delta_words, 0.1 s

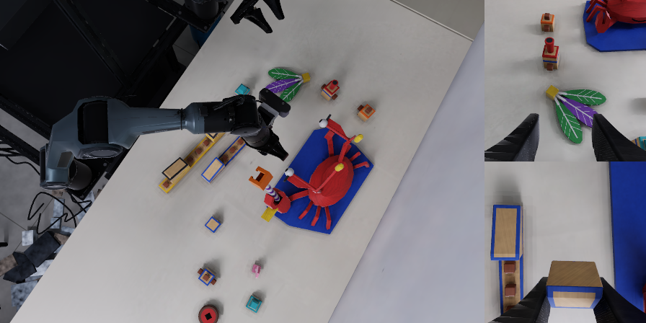R 52 825 228, 23 97 3, 74 -15 -66, 31. L 75 760 517, 60 64 -48, -63 1 -77, 42. Camera 964, 0 98 21, 100 0 0

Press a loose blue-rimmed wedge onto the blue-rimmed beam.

R left 25 down 27 tipnear 1 cw 1 tipleft 6 close 31 L right 0 open 1
